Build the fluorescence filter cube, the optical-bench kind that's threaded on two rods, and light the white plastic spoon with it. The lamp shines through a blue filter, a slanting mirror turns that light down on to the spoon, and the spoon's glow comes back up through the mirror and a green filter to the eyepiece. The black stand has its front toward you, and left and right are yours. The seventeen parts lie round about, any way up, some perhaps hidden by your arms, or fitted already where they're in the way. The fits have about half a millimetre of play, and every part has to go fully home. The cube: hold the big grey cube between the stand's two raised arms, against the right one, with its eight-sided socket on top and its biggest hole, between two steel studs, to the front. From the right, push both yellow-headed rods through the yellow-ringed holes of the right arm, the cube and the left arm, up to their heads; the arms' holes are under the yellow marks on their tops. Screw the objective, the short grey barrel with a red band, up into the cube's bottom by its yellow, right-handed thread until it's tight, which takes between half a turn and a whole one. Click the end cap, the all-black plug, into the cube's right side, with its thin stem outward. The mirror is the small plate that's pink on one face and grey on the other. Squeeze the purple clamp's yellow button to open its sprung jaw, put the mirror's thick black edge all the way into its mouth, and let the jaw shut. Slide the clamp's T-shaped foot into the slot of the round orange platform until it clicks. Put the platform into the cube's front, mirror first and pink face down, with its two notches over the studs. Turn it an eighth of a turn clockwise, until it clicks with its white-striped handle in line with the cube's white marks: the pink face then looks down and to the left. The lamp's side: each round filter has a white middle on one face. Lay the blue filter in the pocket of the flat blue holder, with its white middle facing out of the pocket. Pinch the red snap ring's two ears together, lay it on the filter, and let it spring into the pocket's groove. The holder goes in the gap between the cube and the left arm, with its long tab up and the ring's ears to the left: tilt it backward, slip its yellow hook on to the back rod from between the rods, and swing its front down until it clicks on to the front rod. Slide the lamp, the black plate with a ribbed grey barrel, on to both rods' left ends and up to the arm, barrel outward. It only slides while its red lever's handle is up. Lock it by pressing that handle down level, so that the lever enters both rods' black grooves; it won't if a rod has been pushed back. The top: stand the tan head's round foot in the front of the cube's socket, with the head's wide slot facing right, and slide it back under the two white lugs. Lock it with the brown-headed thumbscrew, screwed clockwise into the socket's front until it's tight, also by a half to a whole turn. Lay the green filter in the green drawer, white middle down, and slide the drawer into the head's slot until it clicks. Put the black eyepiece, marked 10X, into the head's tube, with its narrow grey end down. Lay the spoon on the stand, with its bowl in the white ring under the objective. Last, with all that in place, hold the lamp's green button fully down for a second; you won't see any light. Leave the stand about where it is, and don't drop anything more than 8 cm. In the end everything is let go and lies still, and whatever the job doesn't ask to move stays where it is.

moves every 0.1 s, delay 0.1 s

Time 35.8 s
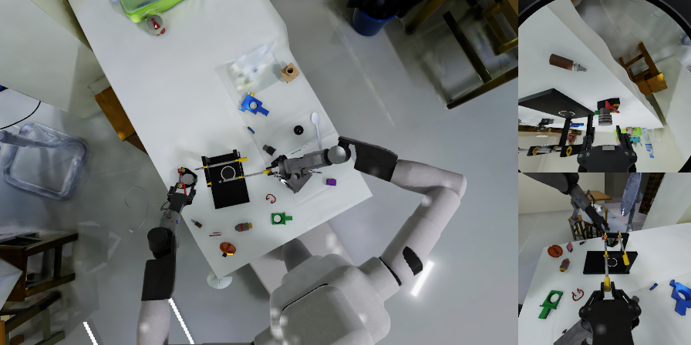C587 R512797268415549482479500598014e639738252 L435807256512571570401499517052e432733135

R508500502
R508500502
R507500502
R507500501
R508500501
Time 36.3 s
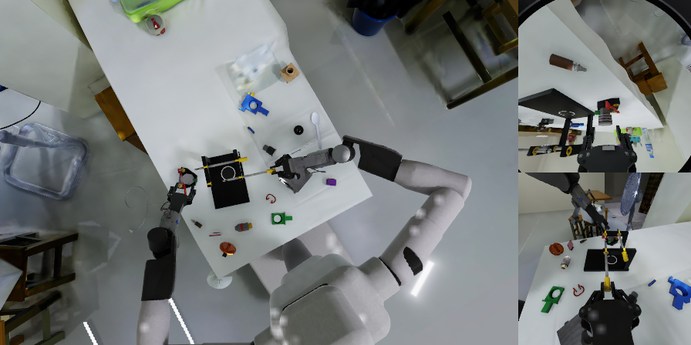C587 R515798269415549482479500598014e641736251 L435807256512571570401499517052e432733135

R508500502
R507500502
R507500501
R508500502
R508500502
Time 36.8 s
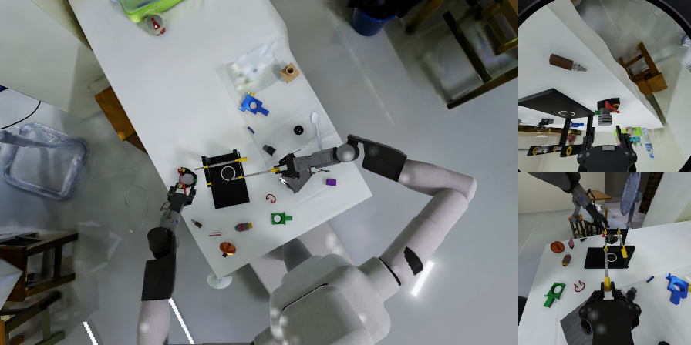C587 R519798269415549482479500598014e643733250 L435807256512571570401499517052e432733135

R507500502
R507500501
R507500501
R508500502
R507500502
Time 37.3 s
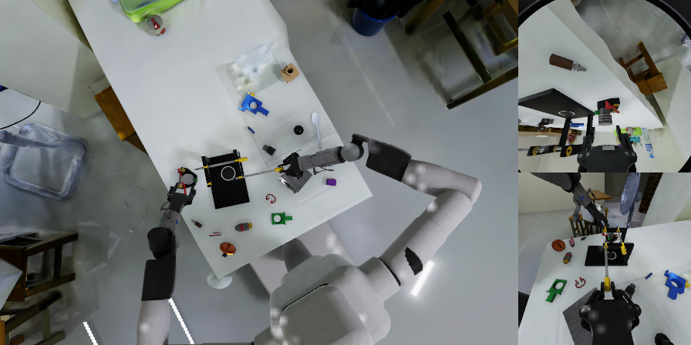C587 R523798270415550482479500598014e645731249 L435807256512571570401499517052e432733135

R507500502
R507500501
R508500502
R507500502
R507500501
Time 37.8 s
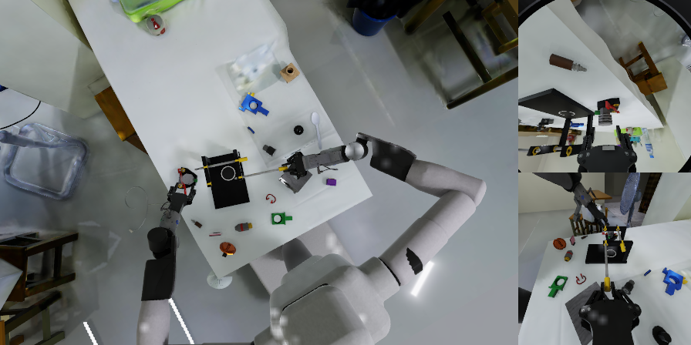C587 R526798271415550482479500598014e646729248 L435807256512571570401499517052e432733135

R508500501
R508500502
R507500502
R507500501
R507500501
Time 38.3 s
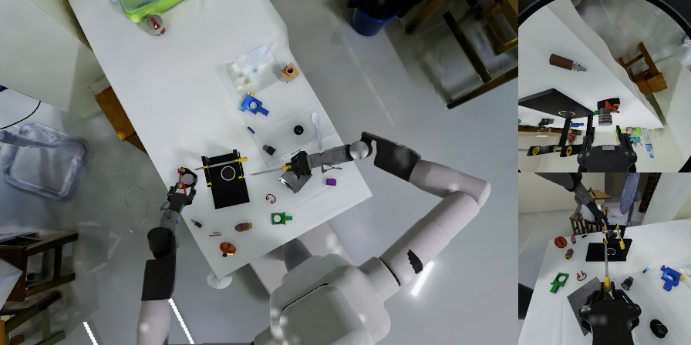C587 R530797271415550482479500598014e647727248 L435807256512571570401499517052e432733135

R508500502
R507500502
R507500501
R507500501
R508501502
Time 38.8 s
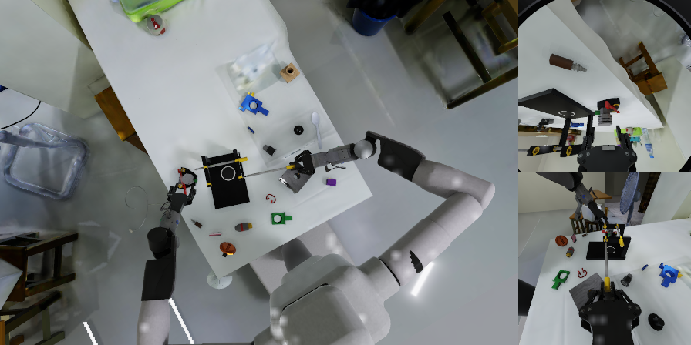C587 R533797272415549482479500598014e648724247 L435807256512571570401499517052e432733135

R508501502
R505501501
hold
hold
hold
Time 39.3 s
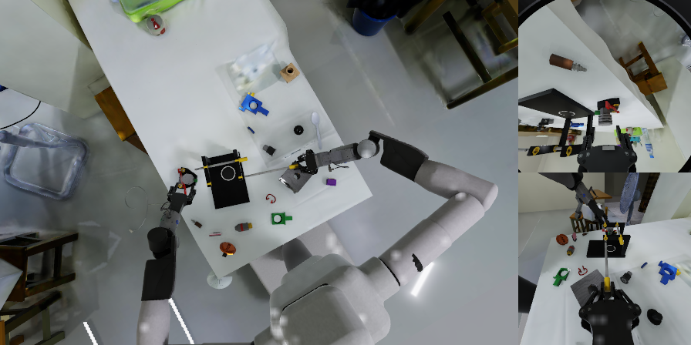C587 R535798273415550482479500598014e649723246 L435807256512571570401499517052e432733135

L506500495495495495494
L511499490491489491494
L514497489490488490500
L514499487490488489500
L513499487490488490500
L513499487490489490500
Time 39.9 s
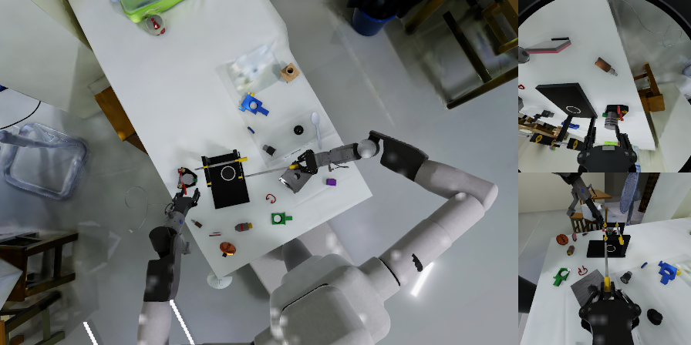C587 R535798273415550482479500598014e649723246 L440807250512580559402518496047e432734135

L514499488490489490500
L514500488489488490500
L515499488490488489500
L515499488490489489500
R512497508 L512500489491490491500
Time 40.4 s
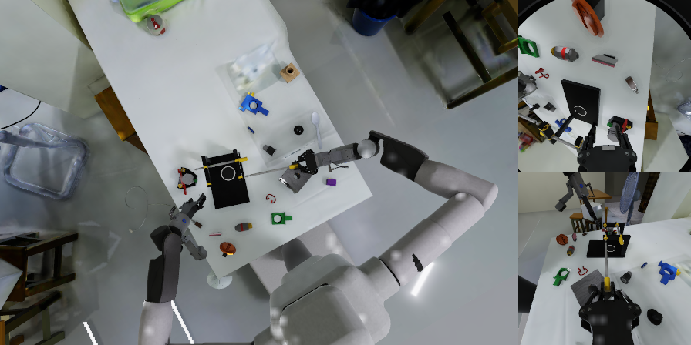C587 R535798273415550482479500598014e649723246 L447806243517587546411533469047e432735135

R525495516 L510499492492491493500
R530496521 L508499493493492494500
R530498521 L509499492493493494500
R530500521 L509500491493492493500
R529502521500501498490 L509500492493492493500
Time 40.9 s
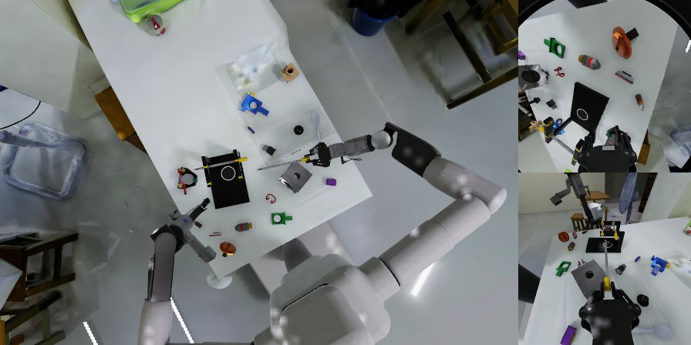C587 R547796280415549481478500598014e650719245 L452806239523590537423539450047e432734136

R527510520 L508501491493492493500
R525517520 L508500491493492493500
R522519518500502499490 L507501491493492494500
R512526513 L508500491492491493500
R503533509 L511500489491490492500
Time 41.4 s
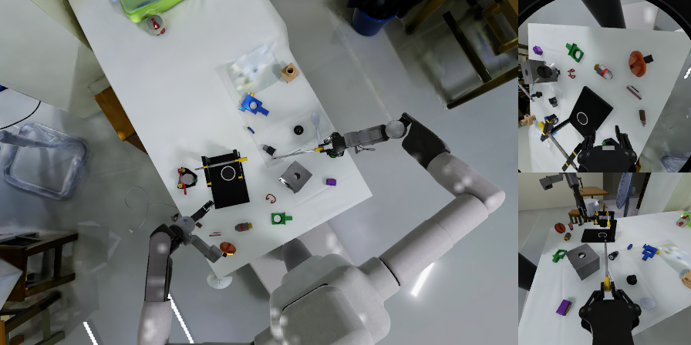C587 R560802290416551483480500598014e650721246 L457805234530591529437542434047e431733136

R498528503 L507500492493493494500
R487521495 L506501492494494495500
R477519488 L507501492493492494500
R472519483 L508501491493492493500
R483511489 L510500489491491492500
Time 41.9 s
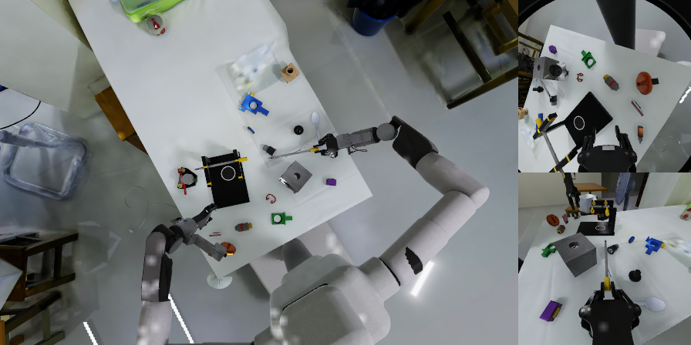C587 R555814289416552484481500598014e646730248 L462804230538590522453539421047e431733136

R493503495 L512500486489489490500e498492498
L513501486489488490500e498491497
L510501486489487491500
L512500486489488490500
L513500486489488489500
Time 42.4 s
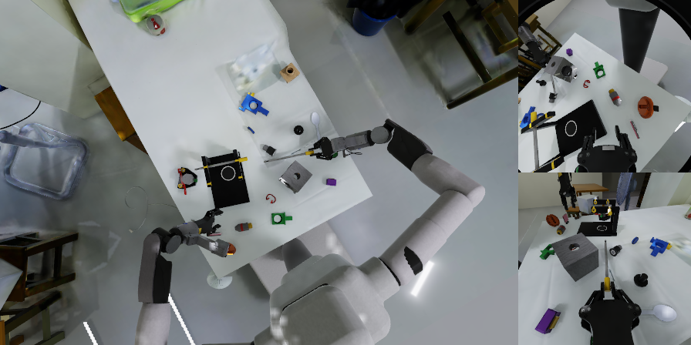C587 R553816287416551483481500598014e645732248 L468803224550585516478530407047e431730135

L513502485489488489500
L513504485489488490500
L514511485489488490500
L513517485489489490500e500499497
L508515489492493494500e499497500
